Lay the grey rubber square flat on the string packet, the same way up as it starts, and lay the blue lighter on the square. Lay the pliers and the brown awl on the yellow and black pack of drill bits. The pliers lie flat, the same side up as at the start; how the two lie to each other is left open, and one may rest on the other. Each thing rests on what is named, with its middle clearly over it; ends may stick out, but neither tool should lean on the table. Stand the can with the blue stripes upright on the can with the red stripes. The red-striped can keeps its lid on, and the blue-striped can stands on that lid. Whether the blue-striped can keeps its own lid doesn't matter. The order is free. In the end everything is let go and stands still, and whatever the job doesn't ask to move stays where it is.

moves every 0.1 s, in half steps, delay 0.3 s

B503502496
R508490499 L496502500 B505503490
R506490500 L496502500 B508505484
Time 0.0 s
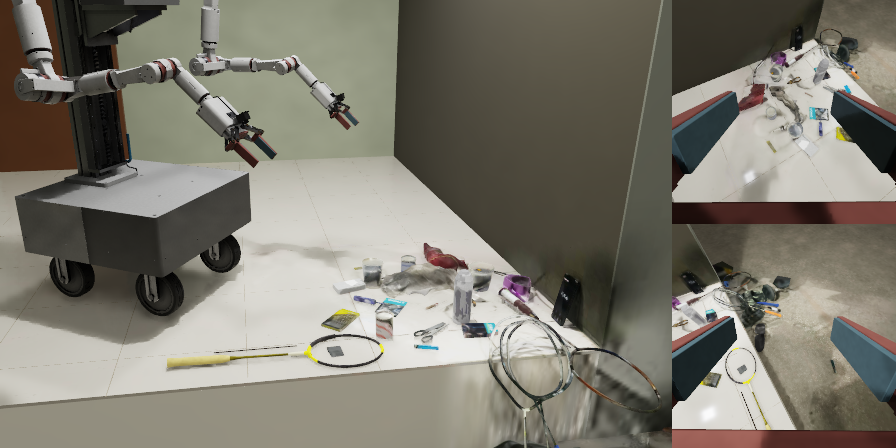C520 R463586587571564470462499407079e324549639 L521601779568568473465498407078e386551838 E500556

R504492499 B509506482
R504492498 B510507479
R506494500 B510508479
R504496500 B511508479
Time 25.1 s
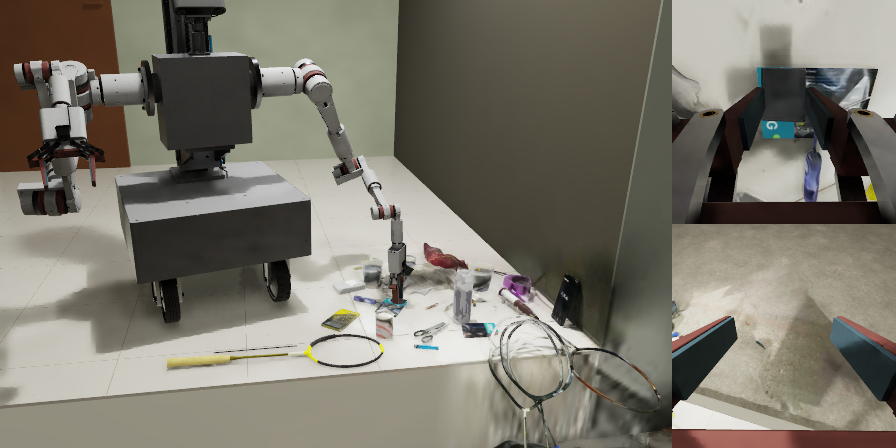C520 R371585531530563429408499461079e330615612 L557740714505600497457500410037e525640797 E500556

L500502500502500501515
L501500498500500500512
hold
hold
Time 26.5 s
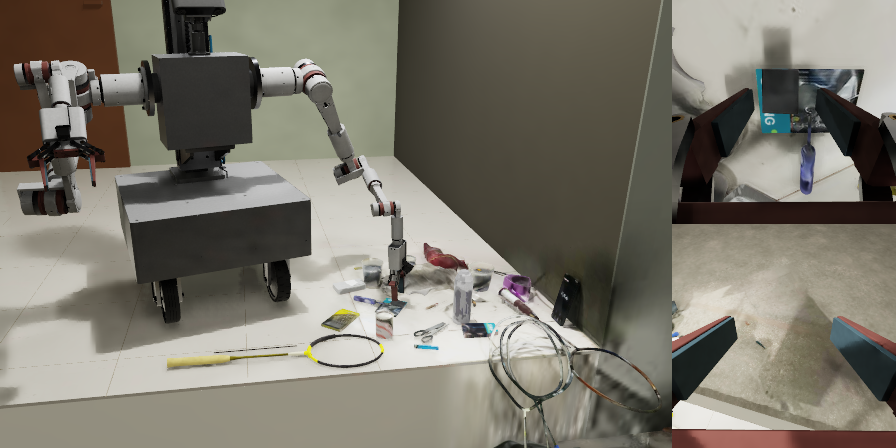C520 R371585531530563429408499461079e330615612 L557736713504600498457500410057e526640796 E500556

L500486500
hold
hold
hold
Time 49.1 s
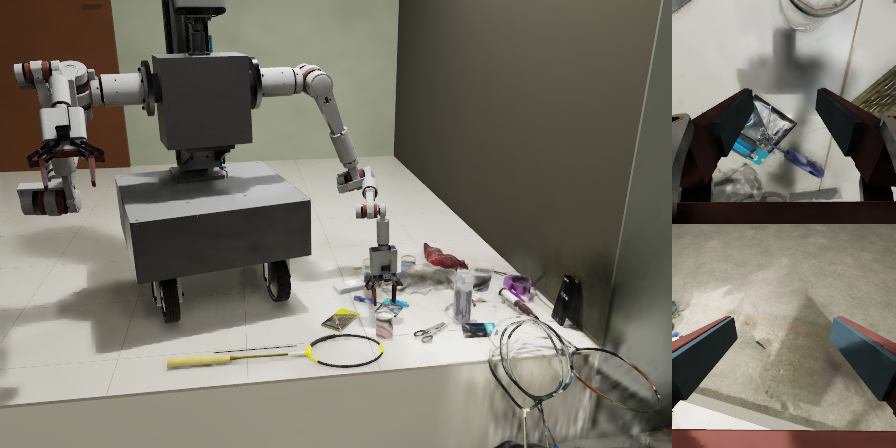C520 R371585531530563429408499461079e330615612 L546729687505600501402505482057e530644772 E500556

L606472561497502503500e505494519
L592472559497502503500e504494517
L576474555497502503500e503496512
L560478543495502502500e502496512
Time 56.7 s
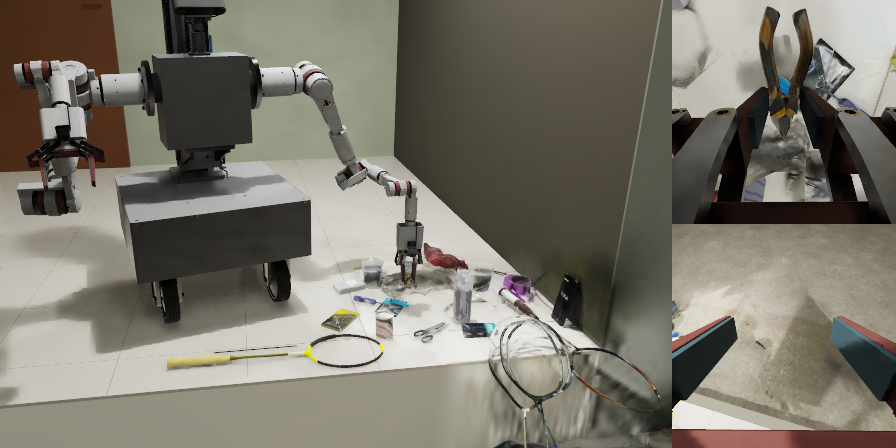C520 R371585531530563429408499461079e330615612 L563718708501600500401501484029e527642787 E500556

L383540458503498499490e504506480
L373538462e504506480
L369534470497500501490e502506481
L375530481e500506485
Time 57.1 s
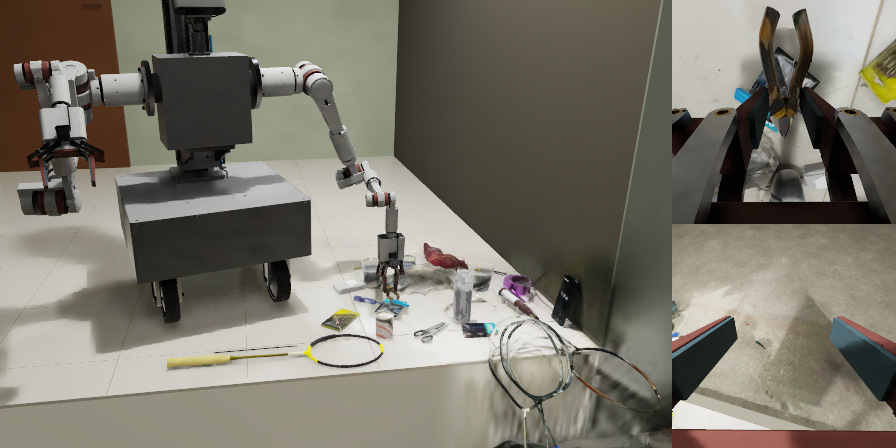C520 R371585531530563429408499461079e330615612 L545726701501600503402502481029e528643785 E500556

L388522491497500501490e500506485
L413516495e501504487
L446510498499502502490e501502492
L481504498e501502498
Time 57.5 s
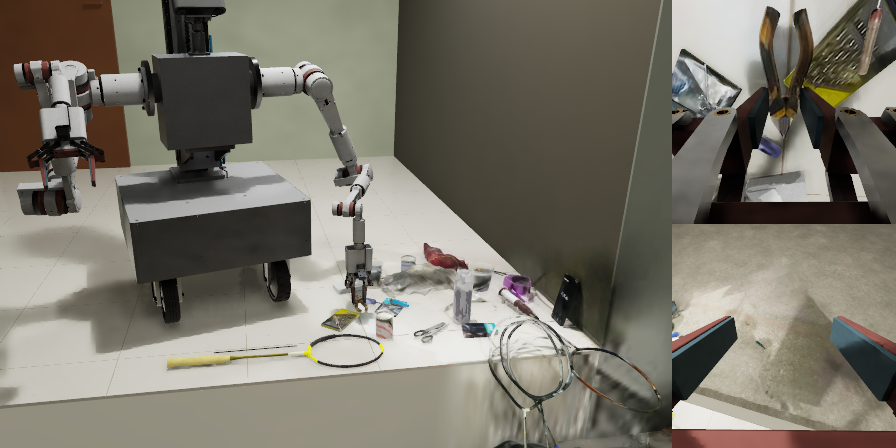C520 R371585531530563429408499461079e330615612 L519732695501600501402502479029e529644781 E500556

hold
hold
hold
hold
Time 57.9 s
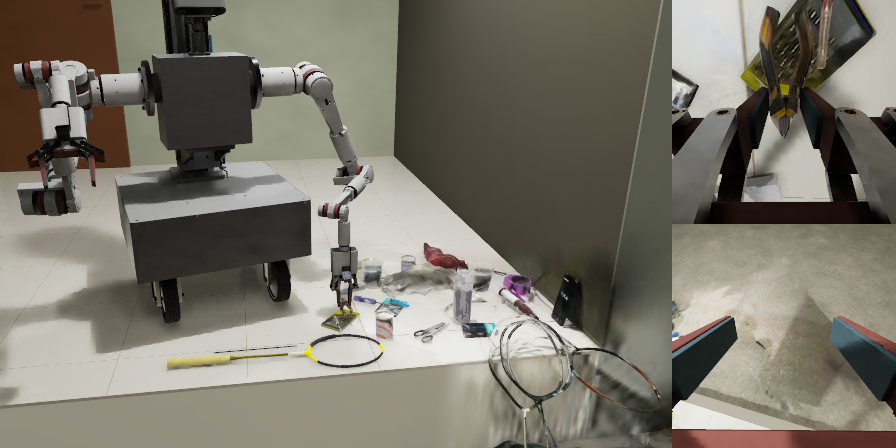C520 R371585531530563429408499461079e330615612 L510734695501600501402501479029e529644779 E500556

L499508497
L500516496
L500520496
L500520496
L501518498
L501516498
L500514500
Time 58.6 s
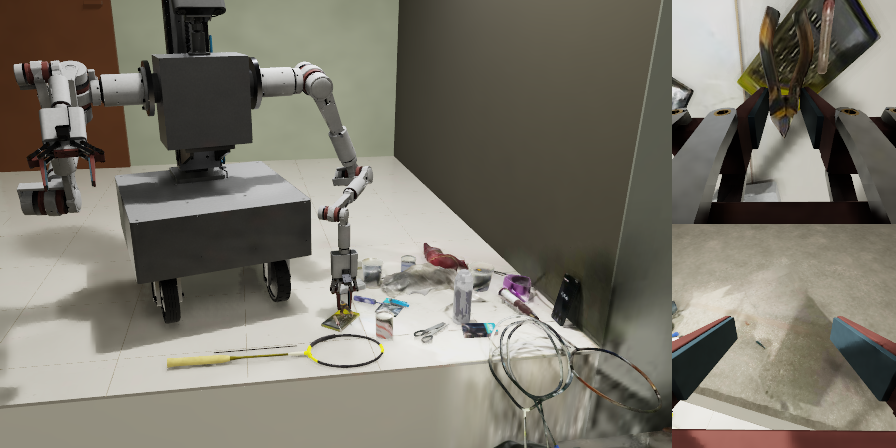C520 R371585531530563429408499461079e330615612 L510737694501600500402501479029e528645778 E500556

L500510500
L500506500499500502514
L500502500499500502509
L500500500500500500507
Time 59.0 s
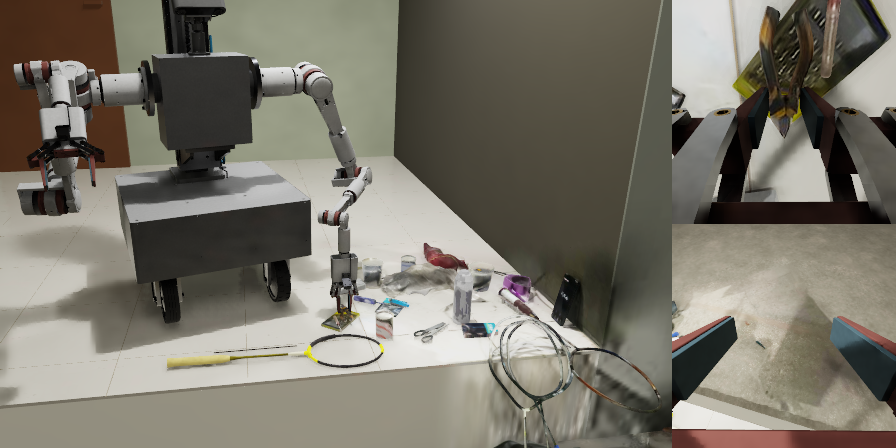C520 R371585531530563429408499461079e330615612 L510740693501600500402501479029e527645778 E500556

hold
hold
hold
L500490500
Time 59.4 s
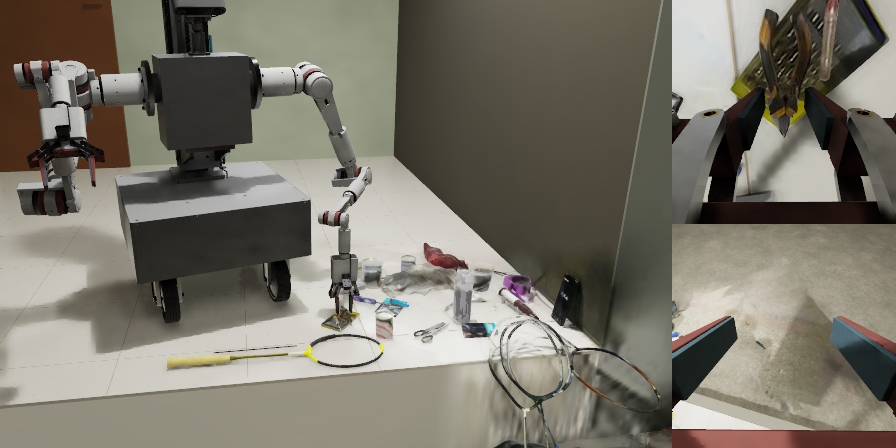C520 R371585531530563429408499461079e330615612 L509740693500600499402500479037e527645778 E500556

L500478500
L500474500500500500540
L500474500500500500540
L500472500500500500530
L500476500500500500511
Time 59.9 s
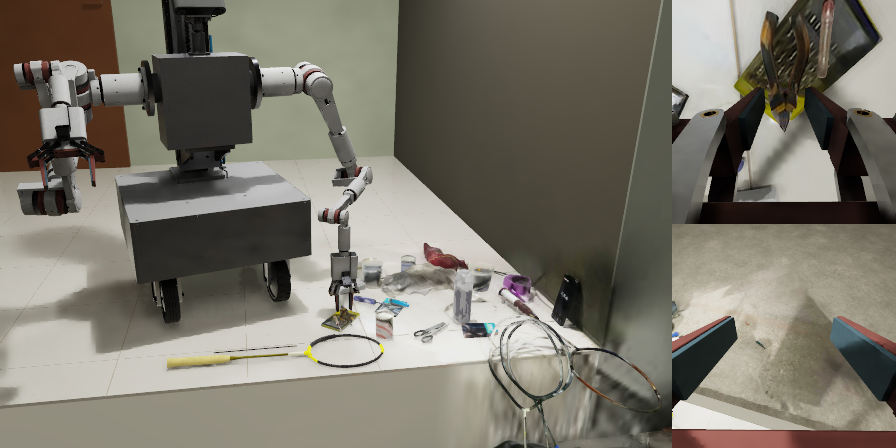C520 R371585531530563429408499461079e330615612 L509737693500600500402500480043e528645778 E500556

L501478498
L501476498
L501484498
L500496500
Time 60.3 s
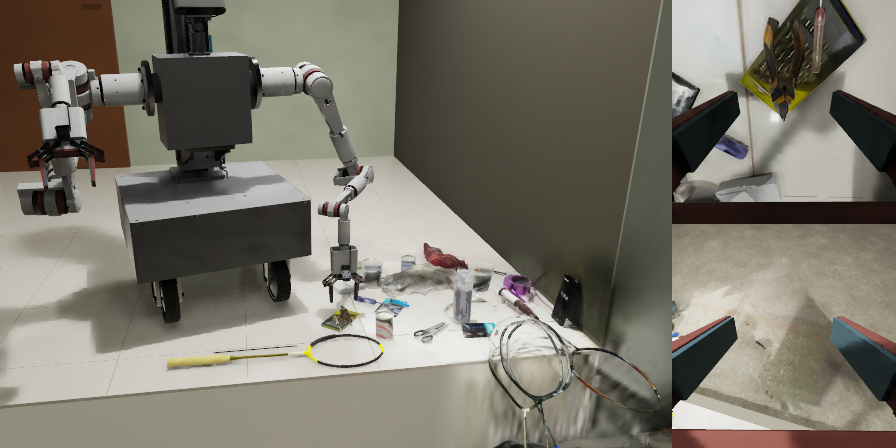C520 R371585531530563429408499461079e330615612 L509732693500600500402500480077e529644778 E500556

hold
hold
hold
L504500500e497502501
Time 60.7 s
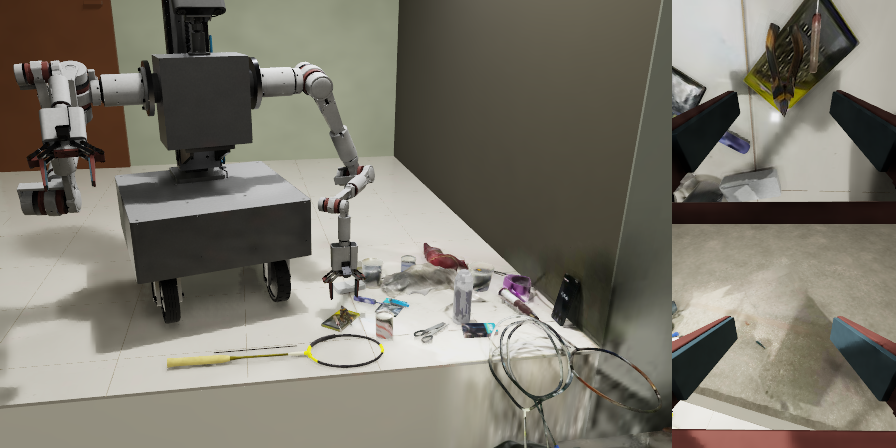C520 R371585531530563429408499461079e330615612 L509729693500600500402500480077e529644778 E500556

L516498498500494500500e494502504
L530494500500488500500e492504509
L544492504500484500500e487504514
L558490508500480500500e483506519
L570488515500476500500e477506523
L580486526500472500500e473506527
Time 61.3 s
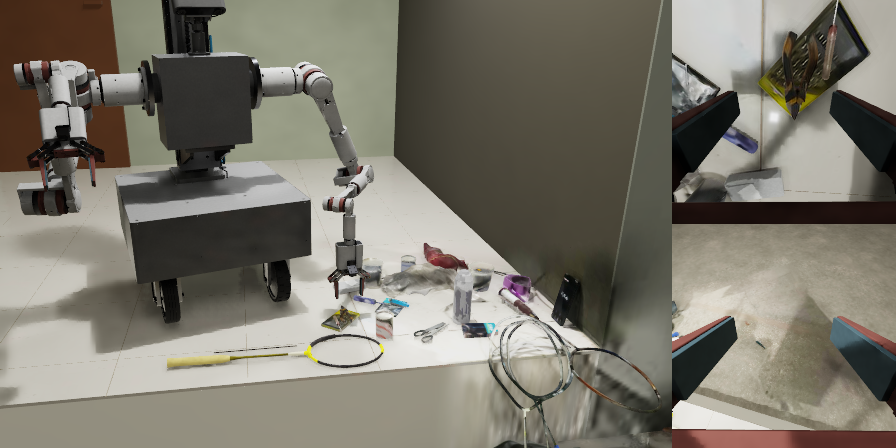C520 R371585531530563429408499461079e330615612 L515728693501600500404500473077e528644779 E500556

L586484537499468502500e469506530
L591482550499466502500e467506531
L594482565502464501500e462506532
L592482579502462501500e460506531
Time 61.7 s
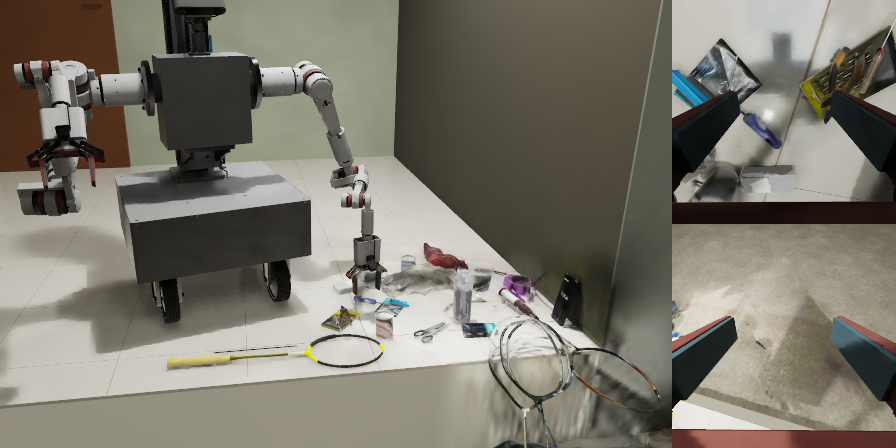C520 R371585531530563429408499461079e330615612 L531725697500600500410500456077e524645784 E500556

L588480593499462502500e459504535
L583478606501462503500e456502536
L574476615502460501500e455502533
L564474619501462498500e453500534
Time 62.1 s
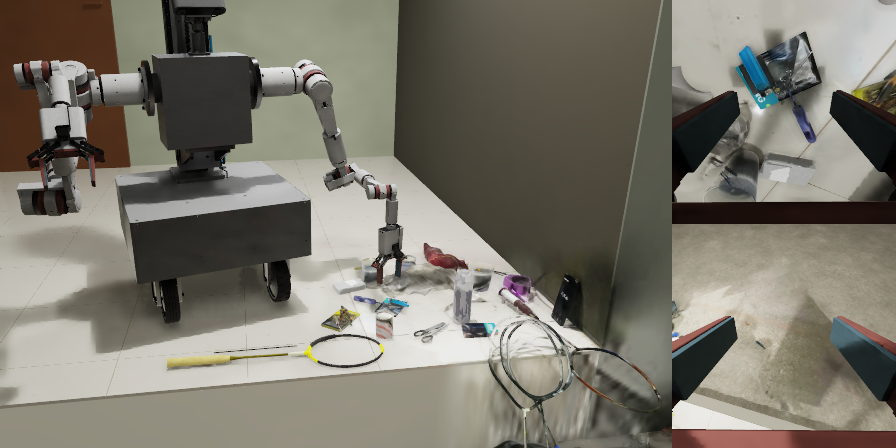C520 R371585531530563429408499461079e330615612 L550720712499600500425499434077e516646791 E500556

L553474625500464500500e453498532
L543472628500466500500e457498529
L534472624501468498500e458498527
L522474616501470498500e461496525
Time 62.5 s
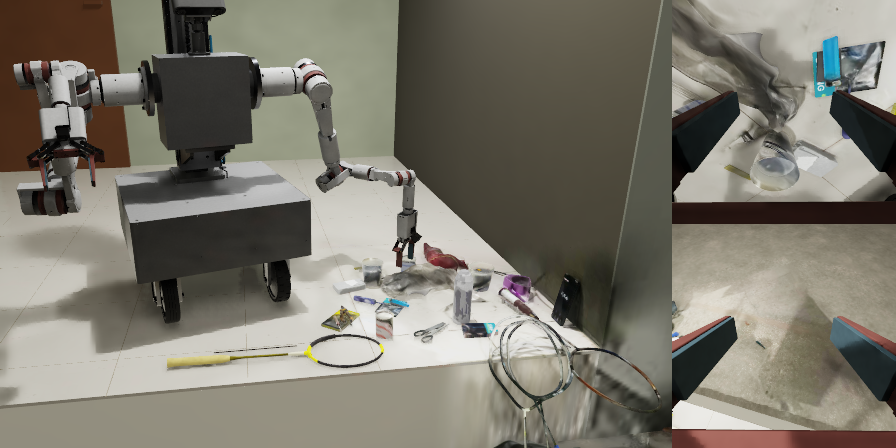C520 R371585531530563429408499461079e330615612 L565715736498600500446499416077e507646798 E500556

L516474605501474498500e465496520
L509476591501478498500e471498516
L504480571501484498500e476498511
L501486553501488498500e483498510
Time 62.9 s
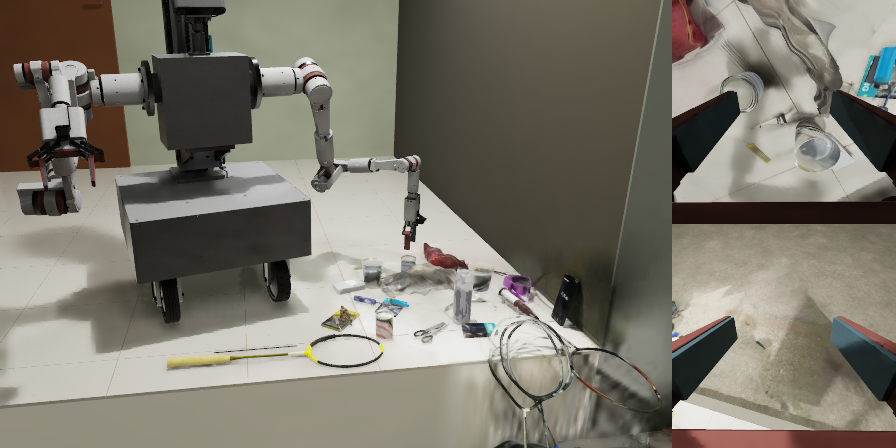C520 R371585531530563429408499461079e330615612 L572709761499600500467499406077e498645804 E500556

L502494531500492500500e489500506
L501498513e497500501
hold
hold
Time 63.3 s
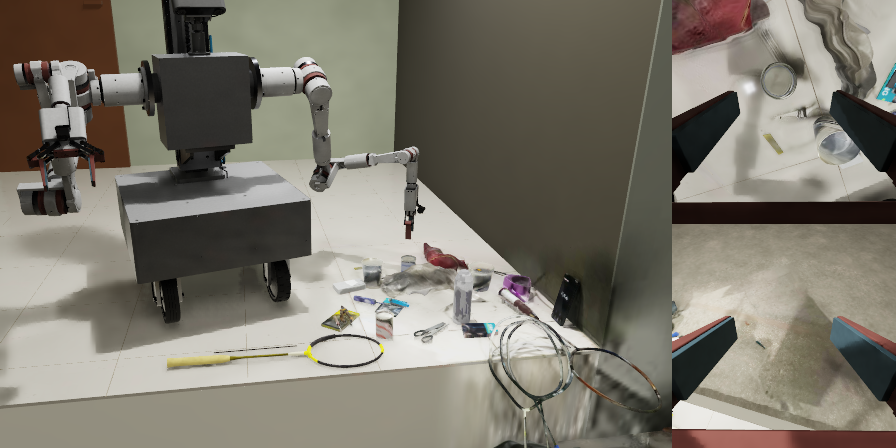C520 R371585531530563429408499461079e330615612 L573705775500600500477500403077e494645806 E500556

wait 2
L500512500
L500524500
L497528501
L497526501
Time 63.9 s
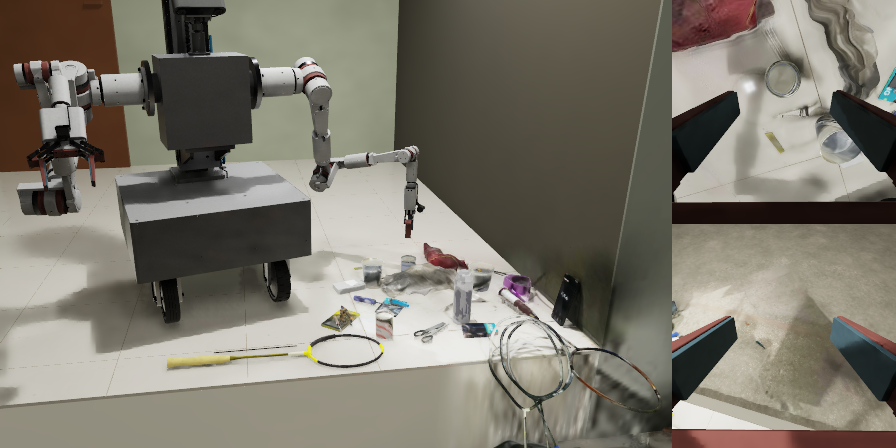C520 R371585531530563429408499461079e330615612 L573705776500600500478500402077e493645806 E500556

L500526500
L500526500e489510484
L499526502e487510484
L499526497498502499500
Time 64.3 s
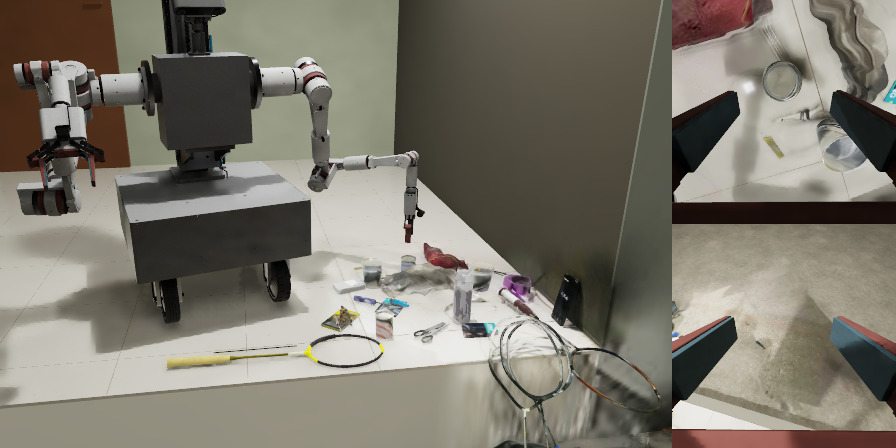C520 R371585531530563429408499461079e330615612 L573710776500600500478500402077e492645806 E500556

L500526500
L497528501
L497528501
L498526499
